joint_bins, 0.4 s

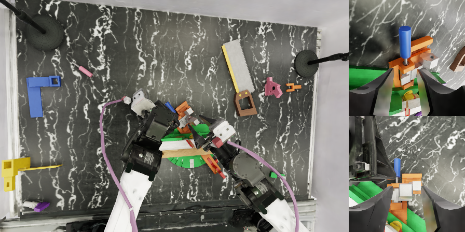R joints 37 101 64 10 -1 0, 403 5 141, 71 56 -43, 62 -79 0, 42. L joints -23 111 76 -22 7 -65, 411 73 60, 45 -33 -83, 52 -66 54, 33. Camera 458 179 723, -6 -18 -98, 2 -98 18

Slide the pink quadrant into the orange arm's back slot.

128 120 123 124 128 128 119 128 128 128 128 128 128 94
